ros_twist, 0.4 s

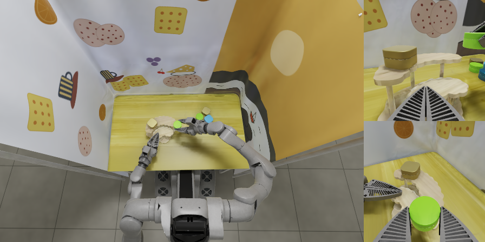R 491 61 169, 28 71 -65, 93 -37 0, 57. L 449 208 78, 91 -31 -26, -32 -95 0, 0. Camera 71 33 1398, 34 0 -94, 1 -100 0

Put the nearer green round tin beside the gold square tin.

right_twist: {linear: {x: 0.049, y: 0.108, z: -0.006}, angular: {x: 0.00, y: 0.00, z: 0.05}}
right_gripper: {position: 0.047}
left_twist: {linear: {x: 0.000, y: 0.000, z: 0.000}, angular: {x: 0.00, y: 0.00, z: 0.00}}
left_gripper: {position: 0.000}
